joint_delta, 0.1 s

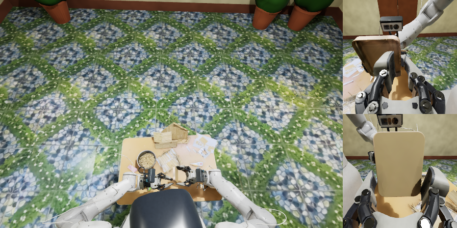R joints -75 -38 34 -89 -76 -46 -56, 291 -57 184, 0 95 31, 100 0 0, 84. L joints 82 -52 -36 -100 74 -38 34, 253 -31 209, 0 -98 18, -100 0 0, 16. Camera 72 -11 1275, 49 -1 -87, 1 -100 2

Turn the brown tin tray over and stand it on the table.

R500500500500500500500496 L495492506500497503489499
